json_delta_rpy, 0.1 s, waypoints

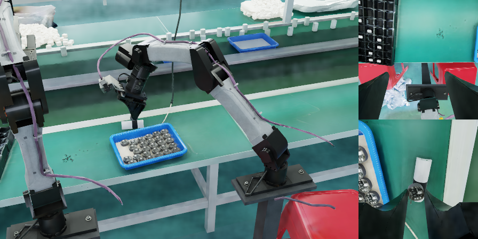R 407 24 57, -1 45 -89, 100 0 -1, 25. L 271 353 317, 47 1 -88, -1 -100 -2, 87. Camera -758 199 808, 80 -23 -55, -29 -96 -1

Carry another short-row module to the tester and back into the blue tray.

{"right": {"position": {"x": -19.2, "y": 5.7, "z": 20.0}, "rotation": {"roll": -0.3, "pitch": 0.3, "yaw": -0.2}, "grip": 0.13}, "left": {"position": {"x": 0.1, "y": 0.0, "z": 0.1}, "rotation": {"roll": 0.0, "pitch": -0.1, "yaw": 0.0}}}
